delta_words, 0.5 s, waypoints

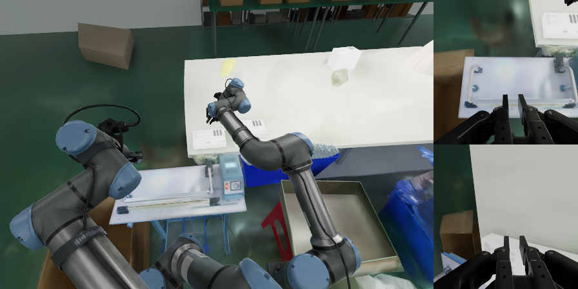R -62 817 943, -54 84 -3, 84 54 8, 17. L -320 565 440, -4 88 47, 99 -1 11, 16. Camera 940, -1 74 68, 100 2 0

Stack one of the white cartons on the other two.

R down 1 tipaway 0 close 1 L right 34 down 54 away 157 cw 3 tipright 16 open 1
